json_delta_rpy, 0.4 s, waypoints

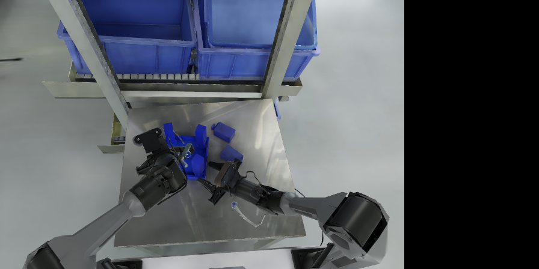R 285 13 74, 55 75 -36, -80 60 1, 49. L 318 137 172, 61 16 -78, -34 94 -7, 30. Camera -7 32 849, 49 -1 -87, -6 -100 -2

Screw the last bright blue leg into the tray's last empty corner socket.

{"right": {"position": {"x": 2.0, "y": -1.3, "z": -7.9}, "rotation": {"roll": -1.0, "pitch": 0.9, "yaw": -0.5}, "grip": 0.59}, "left": {"position": {"x": 9.8, "y": 13.2, "z": -17.1}, "rotation": {"roll": 5.4, "pitch": -2.8, "yaw": 3.0}, "grip": 0.00}}
